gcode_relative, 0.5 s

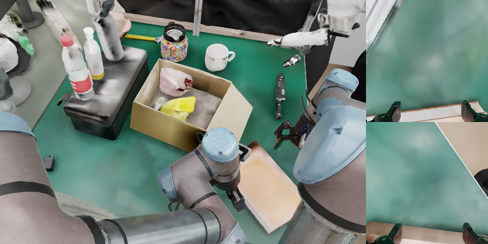R 536 -394 45, -20 25 -95, -79 -61 0, 88. L 420 -193 45, 9 -24 -97, 93 37 0, 87. Camera 20 -13 888, 62 -5 -78, -3 -100 3

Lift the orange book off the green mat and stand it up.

T1 G91 G1 X-0.7 Y3.0 Z-8.0
T2 G91 G1 X2.3 Y-2.5 Z-8.4 A0.0 B0.0 C-0.5 S87.3
